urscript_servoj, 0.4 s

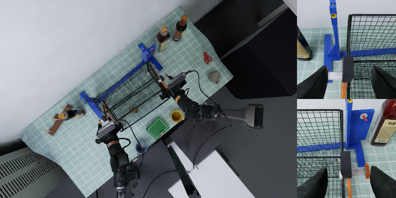R joints 45 66 -54 -49 56 69, 294 -185 259, 76 -7 -65, -8 -100 2, 52. L joints -35 67 -56 34 40 -49, 321 177 267, 77 -6 -63, -7 -100 1, 51. Camera 252 -44 1085, 3 -2 -100, -63 -78 0
servoj([0.7787, 1.1440, -0.9362, -0.8471, 0.9749, 1.2091]) # right
rq_move(121) # right
servoj([-0.6031, 1.1718, -0.9687, 0.5948, 0.6896, -0.8627]) # left
rq_move(125) # left

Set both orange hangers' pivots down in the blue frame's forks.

servoj([0.6950, 1.1994, -0.9103, -0.8744, 0.8412, 1.2279]) # right
rq_move(124) # right
servoj([-0.5651, 1.2386, -0.9527, 0.6144, 0.6174, -0.8764]) # left
rq_move(123) # left
